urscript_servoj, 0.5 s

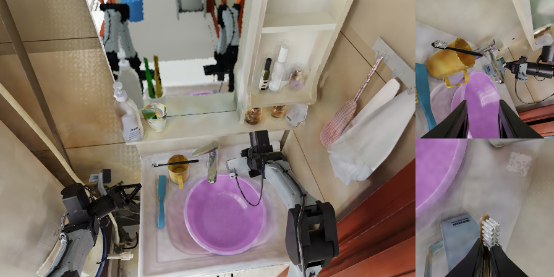R joints 2 108 84 -32 -1 -100, 484 -226 129, 56 4 -83, 81 21 56, 9. L joints 12 88 47 12 64 -29, 390 182 197, 57 -79 -22, -35 -47 81, 31. Camera -26 2 958, 61 -8 -79, -13 -99 0
servoj([0.0413, 1.8809, 1.4653, -0.5597, -0.0207, -1.7420]) # right
rq_move(233) # right
servoj([0.2147, 1.5446, 0.8254, 0.2061, 1.1174, -0.5039]) # left
rq_move(175) # left

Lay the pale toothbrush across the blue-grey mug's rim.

servoj([0.0437, 1.9004, 1.4462, -0.5276, -0.0155, -1.7533]) # right
rq_move(255) # right
rq_move(176) # left
